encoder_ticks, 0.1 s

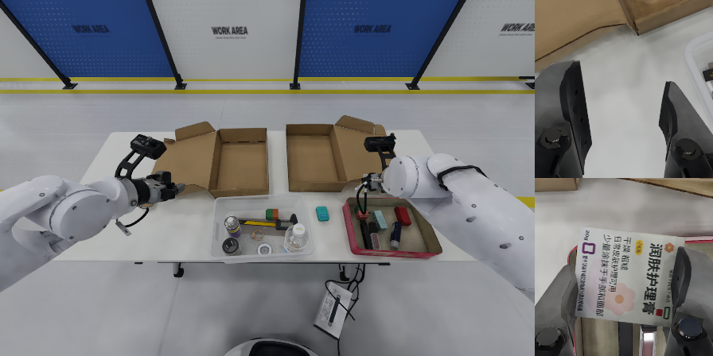R joints -33 -47 35 -89 -39 38 68, 563 -283 162, 52 -9 -85, -4 -100 8, 49. L joints 14 -19 -7 -107 7 14 -34, 520 281 221, 66 -25 -71, -36 -93 0, 40. Camera 214 24 682, 58 2 -82, 1 -100 -1
1673,1517,2451,1033,1608,2482,2827,49,2211,1831,1967,835,2130,2209,1660,40

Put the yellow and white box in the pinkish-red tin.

1638,1567,2469,1001,1625,2473,2807,45,2211,1831,1967,835,2130,2209,1660,41
